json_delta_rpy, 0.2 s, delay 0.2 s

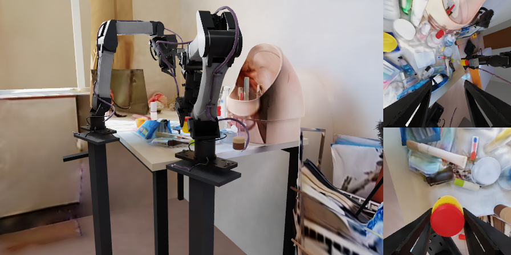R 108 -142 99, 14 27 -95, 88 -48 -1, 50. L 295 136 280, -6 -71 -70, -53 -57 62, 56. Camera -655 -873 305, 71 67 -20, 69 -73 0

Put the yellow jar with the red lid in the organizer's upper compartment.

{"right": {"position": {"x": 2.7, "y": -1.4, "z": 9.7}, "rotation": {"roll": -0.3, "pitch": 0.2, "yaw": -1.6}, "grip": 0.39}}
